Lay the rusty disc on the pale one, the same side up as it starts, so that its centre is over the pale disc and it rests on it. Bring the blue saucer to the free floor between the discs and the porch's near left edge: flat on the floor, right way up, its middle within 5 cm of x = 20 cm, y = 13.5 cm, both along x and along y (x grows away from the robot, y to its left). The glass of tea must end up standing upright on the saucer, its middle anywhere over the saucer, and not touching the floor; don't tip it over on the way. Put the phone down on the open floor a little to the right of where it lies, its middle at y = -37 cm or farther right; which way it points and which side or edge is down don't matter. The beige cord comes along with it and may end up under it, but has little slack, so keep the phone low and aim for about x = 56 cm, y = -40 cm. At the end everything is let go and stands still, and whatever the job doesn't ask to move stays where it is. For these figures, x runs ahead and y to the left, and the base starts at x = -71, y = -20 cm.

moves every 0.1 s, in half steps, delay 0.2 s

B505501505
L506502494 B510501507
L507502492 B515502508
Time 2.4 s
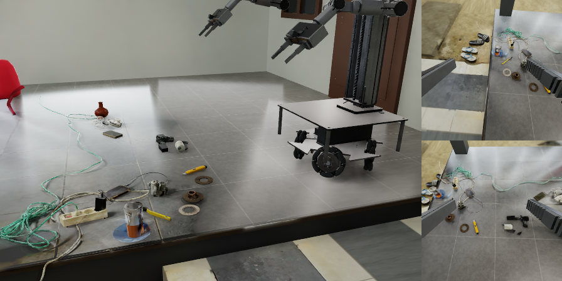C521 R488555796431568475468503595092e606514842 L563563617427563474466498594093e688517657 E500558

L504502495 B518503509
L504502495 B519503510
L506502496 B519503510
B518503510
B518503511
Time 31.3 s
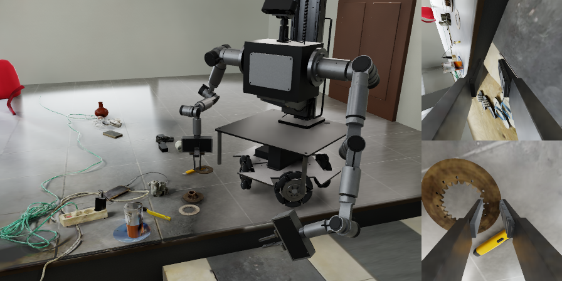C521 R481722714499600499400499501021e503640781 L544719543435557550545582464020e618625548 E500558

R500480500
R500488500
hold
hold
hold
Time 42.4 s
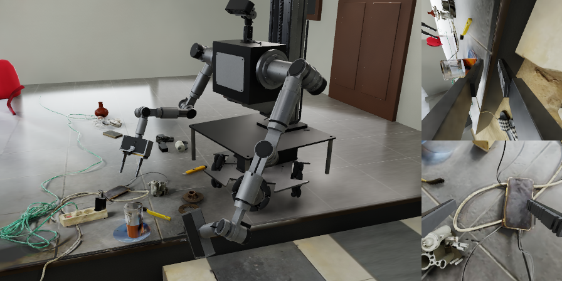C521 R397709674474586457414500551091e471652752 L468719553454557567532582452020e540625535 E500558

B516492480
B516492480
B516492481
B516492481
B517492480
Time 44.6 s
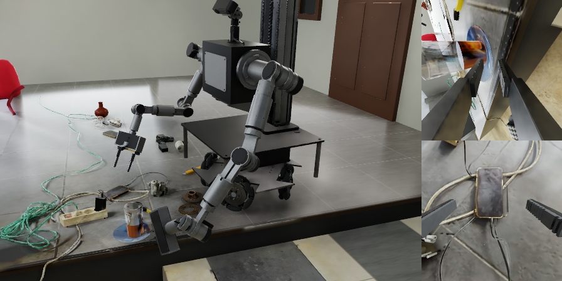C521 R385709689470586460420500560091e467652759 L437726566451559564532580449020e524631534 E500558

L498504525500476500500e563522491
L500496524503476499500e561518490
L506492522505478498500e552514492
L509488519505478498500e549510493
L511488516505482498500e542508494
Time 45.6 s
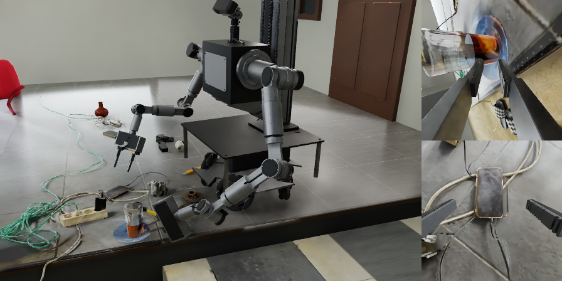C521 R385709689470586460420500560091e467652759 L436722575432557546546582467020e548638531 E500558

hold
L504502502
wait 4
R498510495 L498506499
R495518491 L496512500
R493522490 L496514498
R494524489 L498514499
R493524486 L496516498
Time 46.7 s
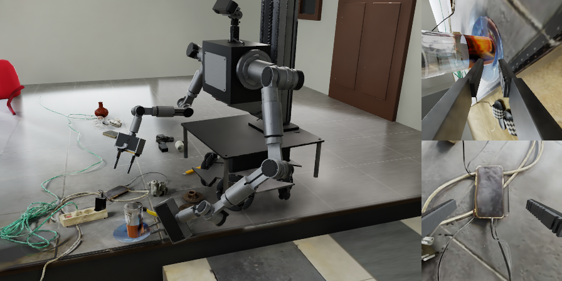C521 R385712689470586460420500560091e467652759 L437725575432558546547582467020e547639532 E500558

R492522488 L496514500
R492522488500502500500 L495514502
R495524487 L495514502
R495524487 L496514500
R492524488 L496512500
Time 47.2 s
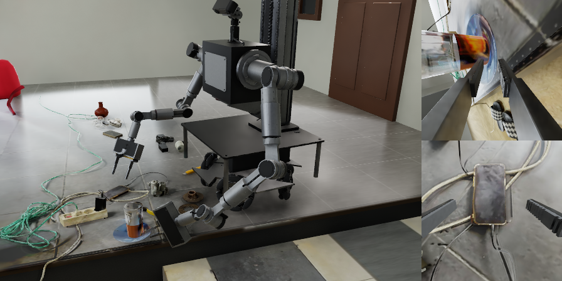C521 R383718685470587460420500560091e466652755 L436729575432558546547582467020e545641535 E500558

R492522488499502502500 L492510503
R494524489 L492510503
R495524487 L491508505
R493522486 L490506507
R492522488 L492504508
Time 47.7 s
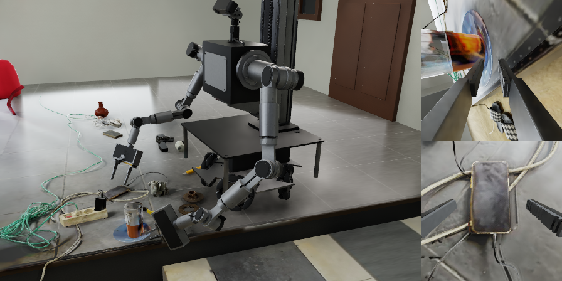C521 R382725682469586460421500561091e465652752 L434732575432558546547582467020e543642538 E500558

R494524489500502500500 L491504505
R494522489 L491506505500500500495
R494520489 L490504507500500500495
R491520490 L492504508
R491520490 L491504505
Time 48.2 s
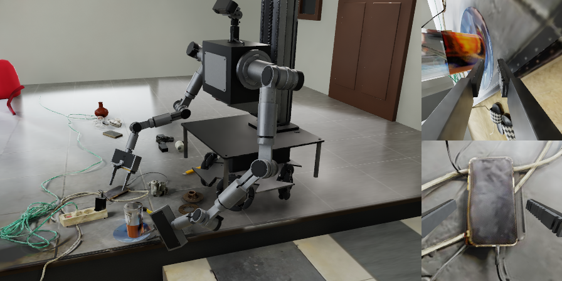C521 R380731679469586460421500562091e463652748 L432733577432558546547582467017e540643541 E500558

R493518490 L491504505
R493516490 L490504507
R496508494500500500482 L496504505500500500492
R499502497500500500482 L499500502500500500492
R500500500500500500479 L500500500500500500490
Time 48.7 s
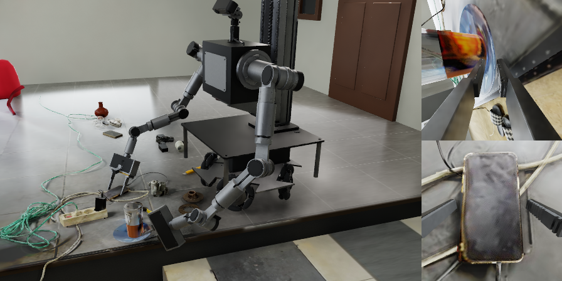C521 R378736677469586461421500562087e460651745 L430734578432558546547582467013e537643543 E500558

R500500500500500500485 L500500500500500500493
R500502500500500500486
R500500500500500500486 L500498500
R500494500 L500492500505500504500
R500490500 L500488500509500510496
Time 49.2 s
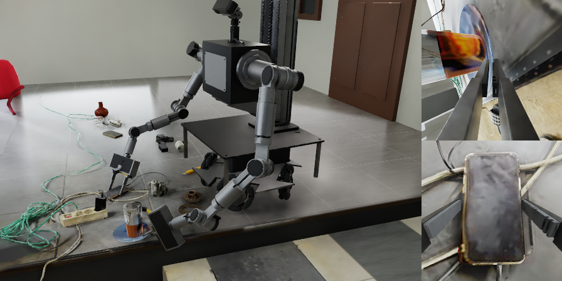C521 R378736677469586461421500562077e460651745 L430734578432558546547582467005e537643543 E500558

R500488500 L499486502508500512497e507514523
R500486500 L499484502508500512497
R500486500 L501486503509500510498
R500486500 L499484502509500510498
R500492500 L499488502504500506498
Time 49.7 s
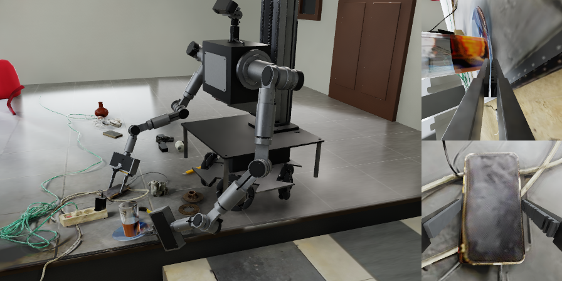C521 R379733677469586460421500561077e461651746 L430731578428549549540587472003e538645547 E500558

L499494502
hold
hold
hold
hold
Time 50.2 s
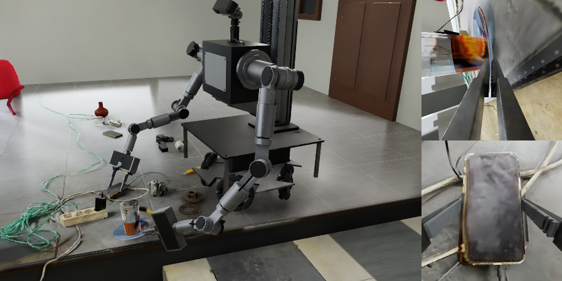C521 R379732676469586460421500561077e461651746 L431730578426545550537589475003e539646548 E500558

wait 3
R498502505 L508500501500504500498
R493502510 L517502501
R493502510 L523502502501504503498
R492500509 L528502501501506503498
R492500509 L527502503502506501498
R493500512 L528502501500506500498
R492500514 L530502502500506500498
